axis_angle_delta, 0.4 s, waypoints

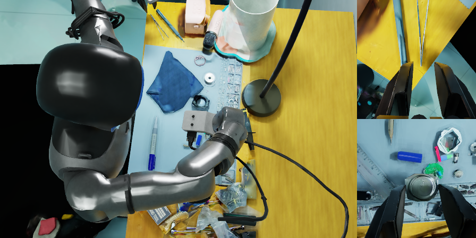R 239 51 43, -16 2 -99, 10 100 1, 35. L 45 417 50, 20 -29 -94, -82 -57 0, 22. Camera 165 -155 915, -2 27 -96, 100 6 0

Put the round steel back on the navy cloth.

right position: -10.6 8.5 -0.3; rotation: -0.04 -0.02 1.00 14.3; gripper: 2.1
left position: 0.0 0.0 0.0; rotation: -0.90 -0.44 0.07 0.1; gripper: 2.3
